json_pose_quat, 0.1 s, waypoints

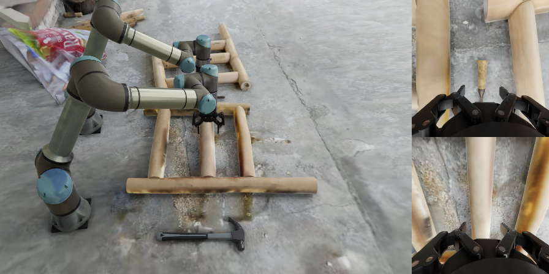R 610 18 106, -4 -25 -97, 99 -15 0, 88. L 636 413 66, -3 0 -100, 15 99 0, 88. Camera 445 -1007 1119, 10 70 -71, 99 -15 0
{"right": {"position": [0.610, 0.018, 0.106], "rotation": [0.085, 0.753, 0.645, -0.098], "gripper": 0.088}, "left": {"position": [0.636, 0.413, 0.066], "rotation": [0.015, -0.074, -0.997, 0.001], "gripper": 0.088}}

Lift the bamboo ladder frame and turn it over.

{"right": {"position": [0.610, 0.015, 0.095], "rotation": [0.085, 0.753, 0.645, -0.099]}, "left": {"position": [0.639, 0.411, 0.065], "rotation": [0.003, -0.047, -0.999, 0.011]}}
